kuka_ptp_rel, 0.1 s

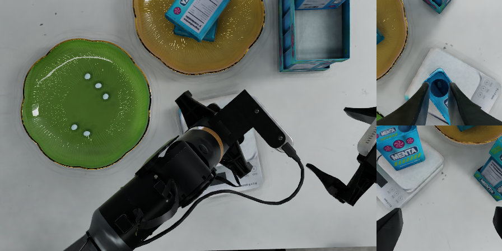R joints -20 73 -40 47 59 -98, 258 -241 158, 36 53 -77, 81 -59 -2, 99. L joints -50 110 -94 -2 54 2, 294 -74 156, 24 -30 -92, -79 -62 0, 19. Camera 288 -29 805, 0 2 -100, -4 -100 -2

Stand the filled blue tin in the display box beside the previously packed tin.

R: PTP_REL {A1 1.84, A2 0.13, A3 -0.22, A4 -0.03, A5 -0.55, A6 0.59}
R: GRIP(99.8)
L: PTP_REL {A1 2.15, A2 0.04, A3 -0.45, A4 -0.96, A5 0.66, A6 2.45}
L: GRIP(20.3)
